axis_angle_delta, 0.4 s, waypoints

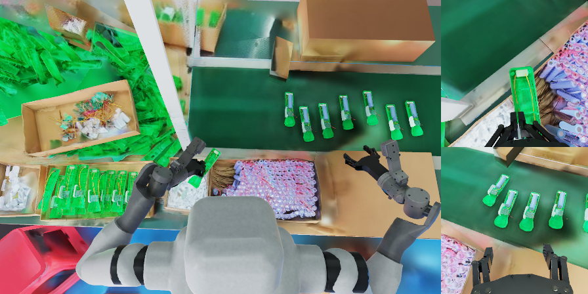R 363 -434 211, 75 32 -57, 40 -92 0, 72. L 327 108 137, 44 -45 -78, -59 -79 13, 3. Camera 62 32 1210, 29 1 -96, 3 -100 0

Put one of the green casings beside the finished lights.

left position: 8.3 -9.8 -0.9; rotation: 0.05 0.21 0.98 13.4; gripper: 0.0
